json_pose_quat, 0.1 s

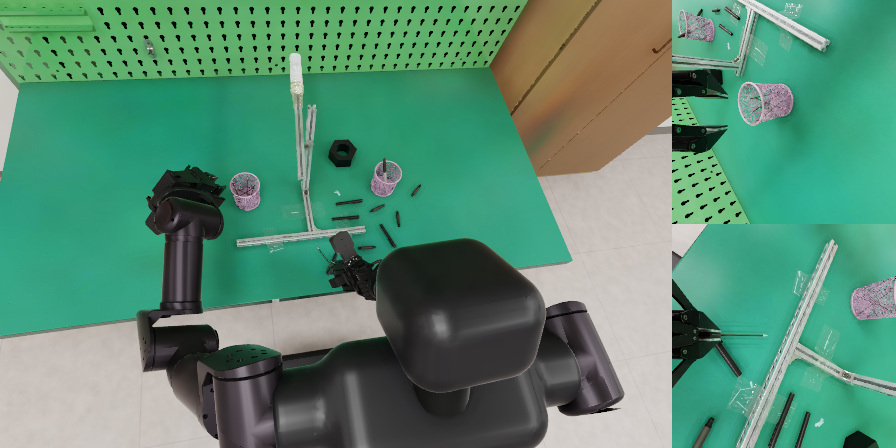R 359 6 44, 50 27 -83, 47 -88 -1, 1. L 574 318 205, 49 -37 -79, 75 65 16, 29. Camera 7 184 1154, 40 -17 -90, -15 -98 11
{"right": {"position": [0.359, 0.006, 0.044], "rotation": [0.073, -0.928, -0.229, -0.286], "gripper": 0.001}, "left": {"position": [0.574, 0.318, 0.205], "rotation": [0.320, 0.416, 0.849, -0.063], "gripper": 0.029}}

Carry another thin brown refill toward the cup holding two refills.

{"right": {"position": [0.365, 0.052, 0.042], "rotation": [0.074, -0.925, -0.234, -0.292], "gripper": 0.000}, "left": {"rotation": [0.321, 0.416, 0.849, -0.064], "gripper": 0.030}}
